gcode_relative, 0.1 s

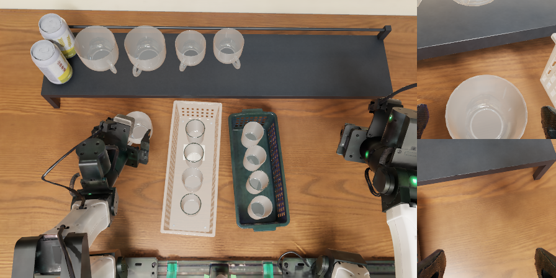R 294 -295 219, 62 -10 -78, -15 -99 0, 70. L 342 226 94, 86 -23 -45, -27 -96 -1, 89. Camera 45 52 928, 31 -2 -95, 0 -100 3

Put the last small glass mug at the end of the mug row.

T1 G91 G1 X0.0 Y0.0 Z0.0 A0.0 B0.0 C0.0 S69.6
T2 G91 G1 X4.4 Y-1.7 Z-9.7 A-0.1 B0.4 C-0.2 S88.4
